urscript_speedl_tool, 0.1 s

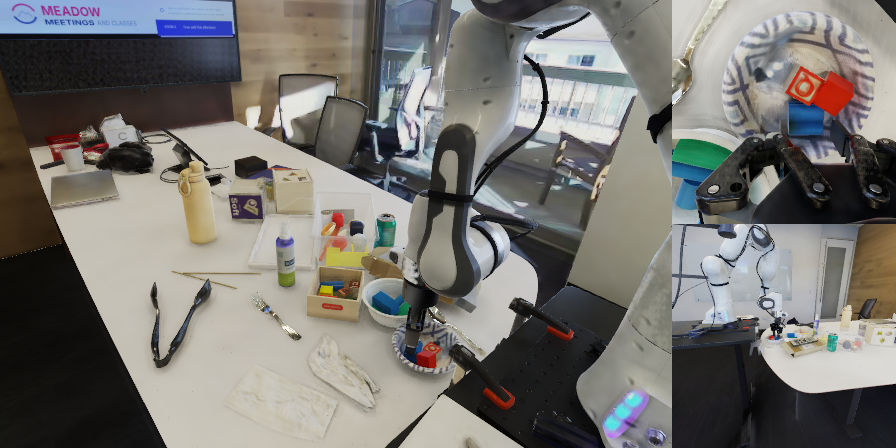R 178 605 618, -2 100 -4, -33 -4 -94, 49. Camera 648, 1 46 89, 100 -2 0

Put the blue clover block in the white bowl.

speedl(in_tool([0.002, -0.003, 0.022, 0.03, -0.02, 0.00]), a=5)
rq_move(114)
